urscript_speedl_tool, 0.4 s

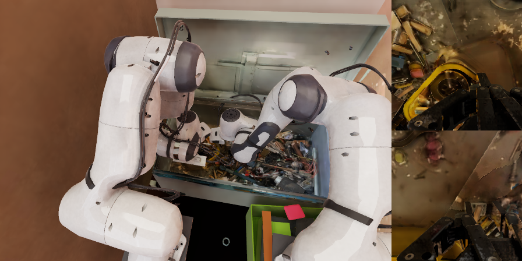R 64 1054 493, -1 100 -1, 63 0 -78, 31. L -93 993 459, 0 100 0, -98 0 19, 0. Camera 1076, -8 85 52, 100 9 0

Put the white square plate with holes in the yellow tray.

speedl(in_tool([0.001, 0.000, 0.019, 0.00, 0.00, 0.01]), a=5) # right
rq_move(167) # right
speedl(in_tool([0.000, 0.000, 0.000, 0.00, 0.00, 0.00]), a=5) # left
rq_move(255) # left
